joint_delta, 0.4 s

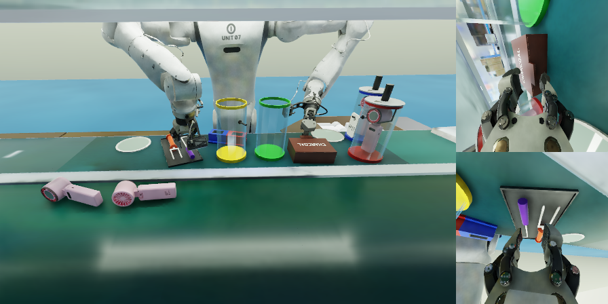R joints 15 -62 -37 -91 25 28 72, 335 -181 67, -29 -14 -95, 45 -89 -1, 41. L joints 99 2 -24 -122 127 42 -29, 233 325 67, 81 -31 -50, -50 8 -86, 37. Camera 1059 6 441, -87 -2 -50, -2 100 -1

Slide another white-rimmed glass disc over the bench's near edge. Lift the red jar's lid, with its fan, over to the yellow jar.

R633721371301299270420508 L501637517414298575611499
